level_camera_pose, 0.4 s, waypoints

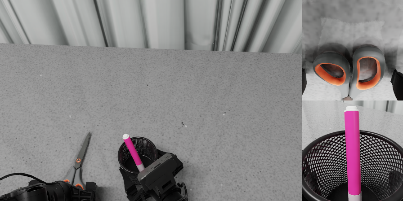R -29 608 241, -58 29 76, 80 0 60, 85. L -197 647 183, 2 92 40, -100 0 4, 98. Camera 669, 0 82 57, 100 0 0
R493652310442529576580500560085 L451662296502592540400500504098

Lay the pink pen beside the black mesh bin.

R493652310442529576580500560060 L453647294515586548402519496100
